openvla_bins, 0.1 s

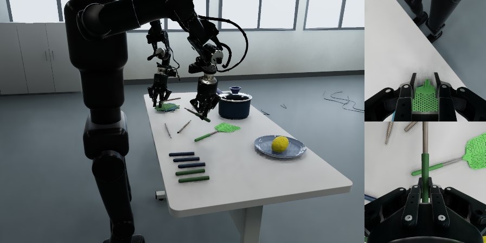R 85 -22 1208, -7 81 58, 87 -23 44, 13. L -131 -86 1582, -14 98 11, -88 -17 45, 31. Camera 509, 0 -94 -35

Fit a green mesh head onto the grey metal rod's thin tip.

127 128 128 128 128 128 0 128 128 128 128 128 128 92
